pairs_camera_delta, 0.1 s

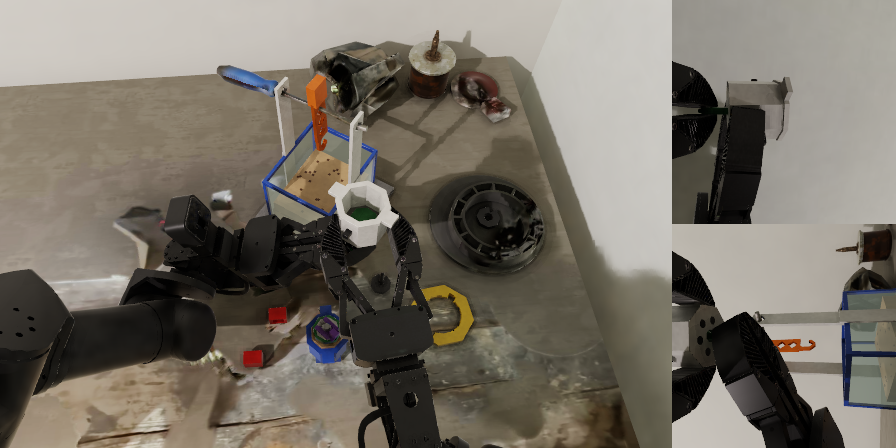R 29 -3 607, -19 -92 35, -98 17 -9, 52. L 32 16 640, 91 -16 -39, -6 87 -49, 6. Camera 777, 0 -50 -86

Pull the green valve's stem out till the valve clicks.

R: position x=+0 y=-1 z=-4 rotation rx=+0.5 ry=-0.3 rz=+0.2 grip=-41 | L: position x=-1 y=-1 z=-2 rotation rx=-0.6 ry=-0.4 rz=+0.2 grip=-6
